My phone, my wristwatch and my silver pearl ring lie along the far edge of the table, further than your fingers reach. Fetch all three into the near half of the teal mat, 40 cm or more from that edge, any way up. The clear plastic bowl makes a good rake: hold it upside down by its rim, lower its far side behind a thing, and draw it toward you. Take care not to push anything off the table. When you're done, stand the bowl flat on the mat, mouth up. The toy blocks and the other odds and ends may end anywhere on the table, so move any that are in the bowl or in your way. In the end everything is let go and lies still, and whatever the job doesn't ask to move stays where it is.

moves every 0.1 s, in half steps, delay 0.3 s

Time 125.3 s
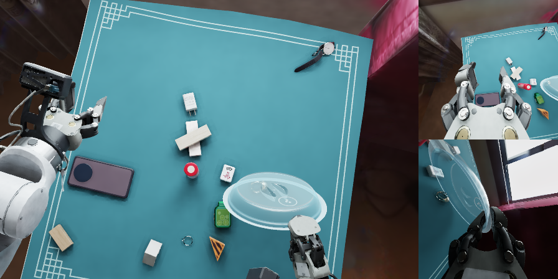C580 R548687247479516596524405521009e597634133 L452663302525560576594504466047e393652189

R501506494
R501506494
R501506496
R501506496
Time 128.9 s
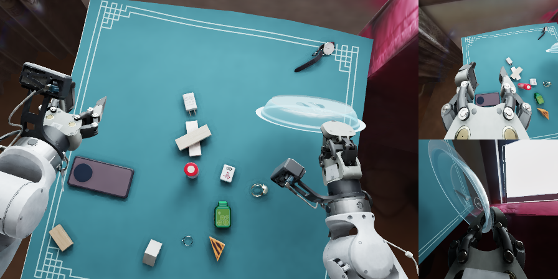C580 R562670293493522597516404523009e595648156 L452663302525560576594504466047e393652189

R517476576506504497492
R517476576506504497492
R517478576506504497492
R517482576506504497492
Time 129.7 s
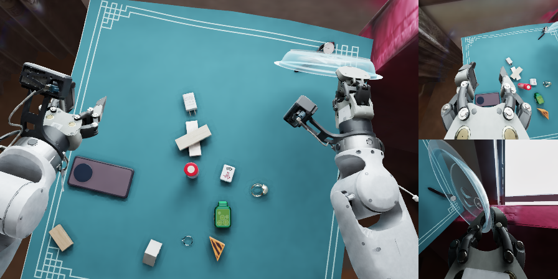C580 R572669321501522598512403522009e587653180 L452663302525560576594504466047e393652189

R514490567506504497492
R510492557506504497492
R506494548
R499488531
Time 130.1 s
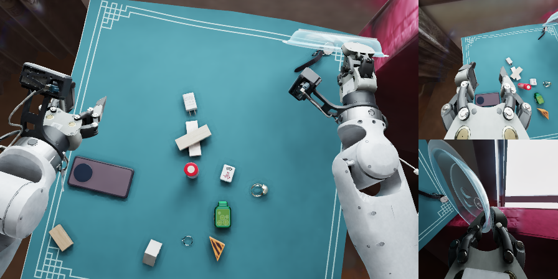C580 R576671334505522597509403522009e583652192 L452663302525560576594504466047e393652189

R501488526
R501490526504500497492
R502490526
R498488523
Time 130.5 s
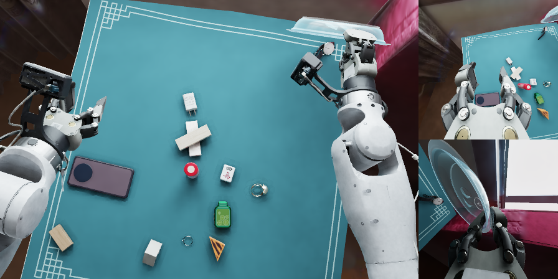C580 R578673341507522597509403522009e580650199 L452663302525560576594504466047e393652189

R499488520
R497488519506500499492
R499488518
R497490519
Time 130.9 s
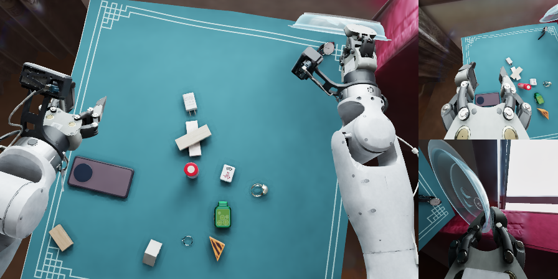C580 R579674344508522597508403522009e578649203 L452663302525560576594504466047e393652189

R496486515
R496482511
R493480509
R495482507
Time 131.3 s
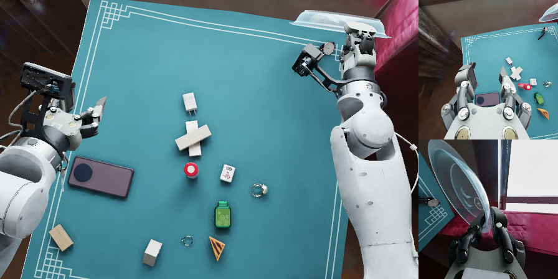C580 R580676347508522597508403521009e577648206 L452663302525560576594504466047e393652189

R493482507
R495482507
R495486505
R498492502
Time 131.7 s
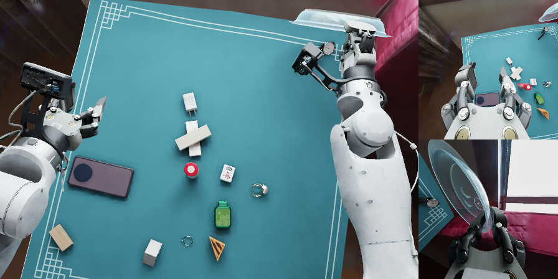C580 R580676347508522597508403521009e576648206 L452663302525560576594504466047e393652189

R498494502
hold
hold
hold
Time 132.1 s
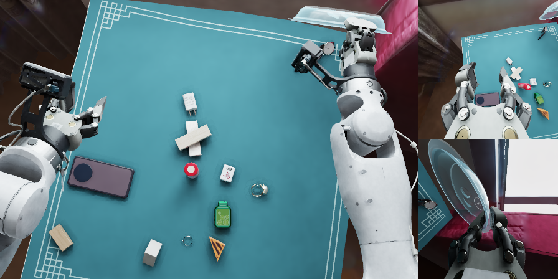C580 R580674348508520598507402520009e576647207 L452663302525560576594504466047e393652189

hold
R500522500
R500544500
R500560498
R500556498
R500540498
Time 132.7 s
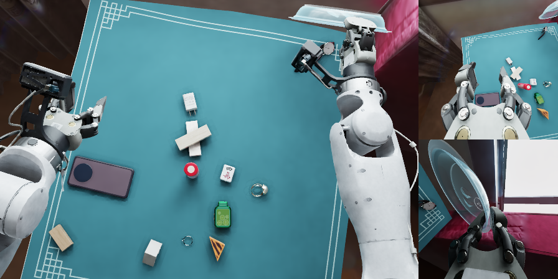C580 R580675348508519598507402518009e575647208 L452663302525560576594504466047e393652189

R500530498
R501520494
R500516490
R499512474498500502492
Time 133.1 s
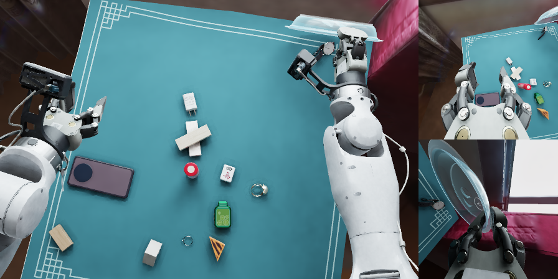C580 R579684348508520598507402519009e572647210 L452663302525560576594504466047e393652189

R501508461
R506508440499498504492
R505508426499496504492
R506510420499498504492
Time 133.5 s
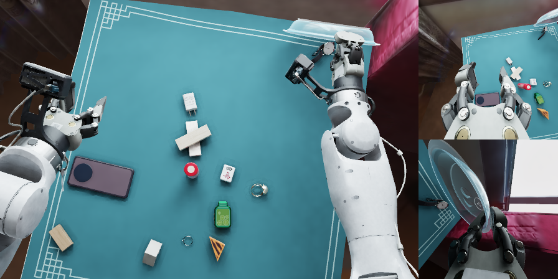C580 R579686346507519598508402519009e572648209 L452663302525560576594504466047e393652189

R504510420499498504492
R504512418499496504491
R504512420499496504491
R506512420
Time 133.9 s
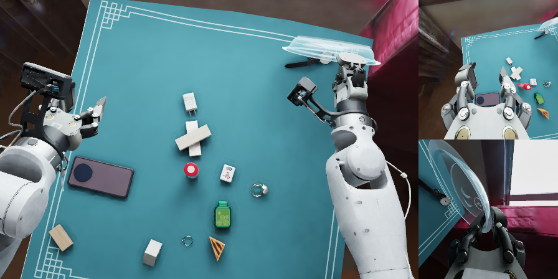C580 R578685332504519598511402518009e580653193 L452663302525560576594504466047e393652189

R504512418497498505491
R502512418497496505491
R502512418497496505491
R502512418
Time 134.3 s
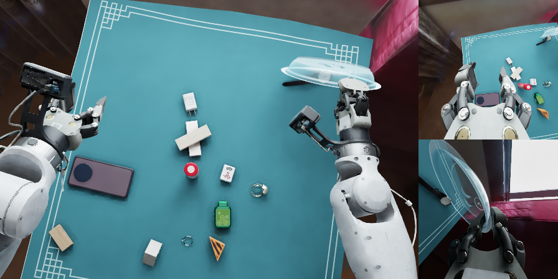C580 R578685319502518598512402518009e585654180 L452663302525560576594504466047e393652189

R502512420498498502491
R502512418499496504491
R502512418497496505491
R502512420497496505491
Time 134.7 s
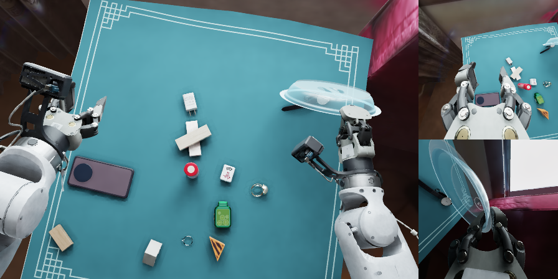C580 R578686303499518598515403518009e591651165 L452663302525560576594504466047e393652189

R500512421
R500512419496496503491
R500512419497496505491
R500512419497496505491
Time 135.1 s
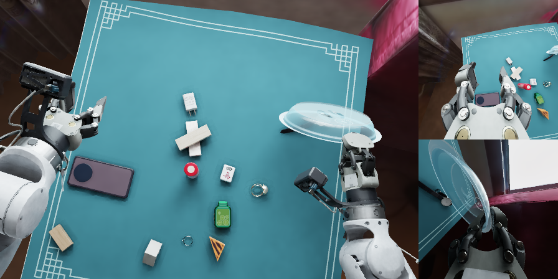C580 R578686288495517598518403518009e596646154 L452663302525560576594504466047e393652189

R500512419497496505491
R500512419496496503491
R500514419496496503491
R498512419495496505491
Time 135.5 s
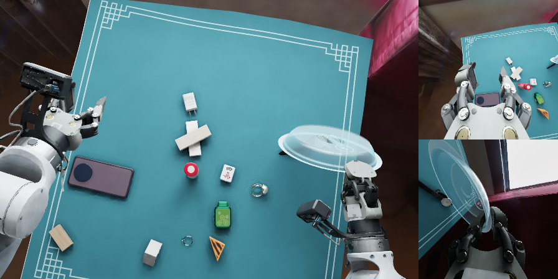C580 R578686273492516598521404518009e600638145 L452663302525560576594504466047e393652189

R498514419495496505491
R498512421496496503491
R499514425496496503491
R499512435494496503491
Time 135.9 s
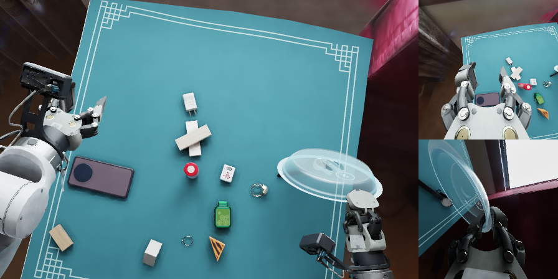C580 R578686259490516598523404518009e604629138 L452663302525560576594504466047e393652189

R499512447494498503491
R498510468e487494472
R499510472e480500467
R501508471498500502491
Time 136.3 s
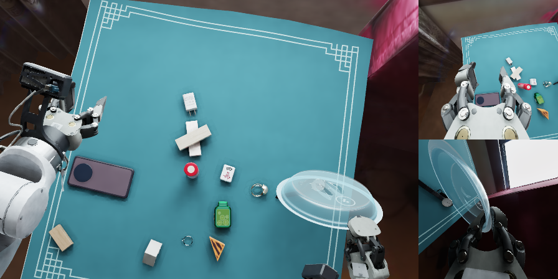C580 R578686246487516598525405518009e606622135 L452663302525560576594504466047e393652189

R501510471
R504508477
R502508479e481500473
R501508482e476502470
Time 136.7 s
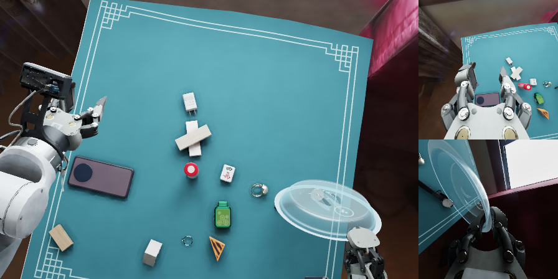C580 R577687241485516598526405519009e604620130 L452663302525560576594504466047e393652189

R503506481498500502491
R503506481
R504506485e482500479
R503506491e482504481
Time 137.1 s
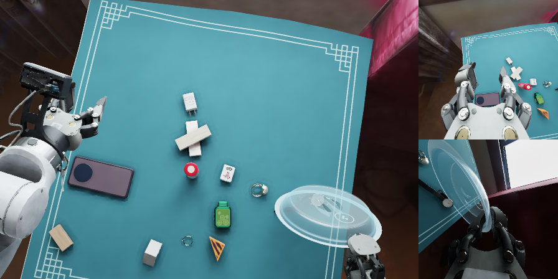C580 R577687238485516598526405519009e601620127 L452663302525560576594504466047e393652189

R505506493
R503504495
R502504498
R502504498
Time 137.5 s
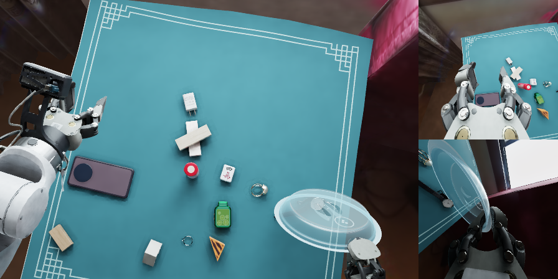C580 R577687236484516598526405519009e599620124 L452663302525560576594504466047e393652189

R502504498
R502504498
hold
hold
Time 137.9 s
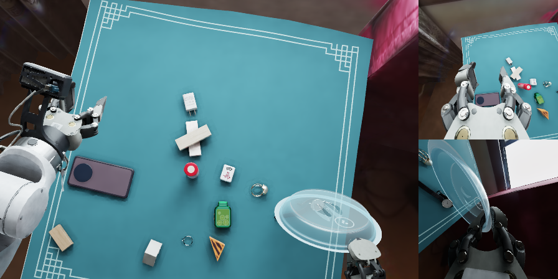C580 R577687236484516598526405519009e599620124 L452663302525560576594504466047e393652189

hold
R502486510
R501468520
R502458532492508514491
R501454540486514527491e510476500
R498452545485514529491e508480501
R500452545487516529491
